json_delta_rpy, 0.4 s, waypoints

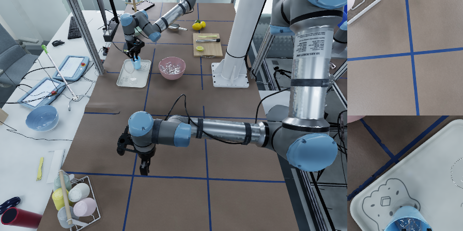R 712 -53 101, 0 0 -100, 65 76 0, 30. L 494 806 232, 3 1 -100, -8 -100 -1, 88. Camera 366 1113 1017, 3 -58 -82, -100 -4 -1

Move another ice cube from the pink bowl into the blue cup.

{"right": {"position": {"x": 0.5, "y": -0.9, "z": 6.6}, "rotation": {"roll": -0.2, "pitch": -0.4, "yaw": 0.1}, "grip": 0.39}}
